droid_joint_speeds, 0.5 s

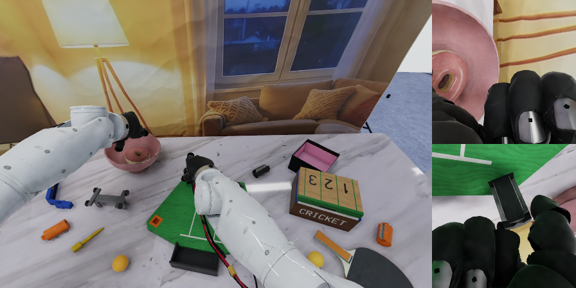R joints -58 -97 50 -48 -52 17 1, 594 91 63, 17 55 -82, -93 36 5, 45, tips -64 -104 192, -53 -160 205, -50 -116 104, -25 -109 113, -14 -106 107. L joints 33 -60 -31 -49 107 -28 -10, 699 325 161, 32 56 -76, 87 -49 0, 85, tips -54 87 212, -40 192 217, -23 116 122, -2 110 119, 11 106 111. Camera 164 -9 619, 72 1 -69, 0 -100 -2

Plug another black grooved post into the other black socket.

[0.13, 0.32, -0.24, -0.30, -0.23, -0.07, 0.46, 0.47, 0.000, 0.000, 0.000, -0.001, -0.002, 0.001, 0.000, 0.000, 0.000, 0.000, 0.000, 0.000, 0.000, 0.000, 0.000, 0.00, 0.00, 0.00, 0.00, 0.00, 0.00, 0.00, 0.08, 0.000, 0.000, 0.000, 0.000, 0.000, 0.000, 0.000, 0.000, 0.000, 0.000, 0.000, 0.000, 0.000, 0.000, 0.000]
